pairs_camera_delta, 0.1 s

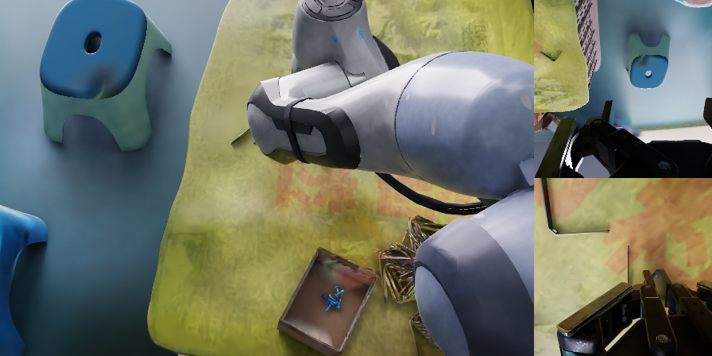R 81 -54 1059, 3 43 90, -77 58 -25, 11. L -337 -37 632, 4 -6 100, -100 -7 4, 88. Camera 950, 0 -43 -90

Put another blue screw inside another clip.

R: position x=-4 y=-1 z=+8 rotation rx=-0.5 ry=-1.3 rz=+0.5 grip=-11
